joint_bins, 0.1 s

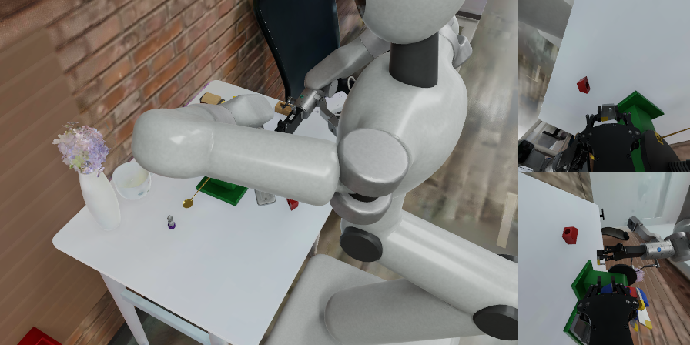R joints 49 66 -95 -92 -56 -36 -38, 315 -102 115, 10 97 -23, 7 22 97, 23. L joints -100 19 125 -107 45 -37 -27, 298 2 85, -3 -22 -97, 76 63 -16, 31. Camera -76 710 983, 32 -60 -73, -88 -47 0

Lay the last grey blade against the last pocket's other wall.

127 126 128 129 127 130 128 88 128 128 128 128 128 128 128 0
